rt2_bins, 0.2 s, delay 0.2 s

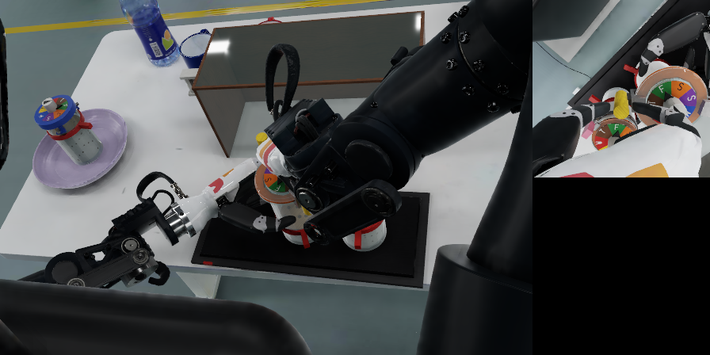R 338 -41 169, 0 0 -100, 72 70 0, 23, tips -8 109 204, -9 156 208, -16 119 145, -37 124 145, -55 128 144. L 386 1 89, -16 -96 -22, 99 -17 2, 65, tips -17 103 185, -14 193 188, 1 134 131, 21 141 129, 39 150 128. Camera -16 -215 715, 54 32 -77, 21 -95 -25

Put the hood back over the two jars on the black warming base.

0 136 121 142 137 129 122 178 128 128 128 128 128 128 128 128 128 128 128 128 128 128 128 129 127 130 128 128 128 0 127 124 128 127 133 128 128 128 128 128 128 128 128 128 128
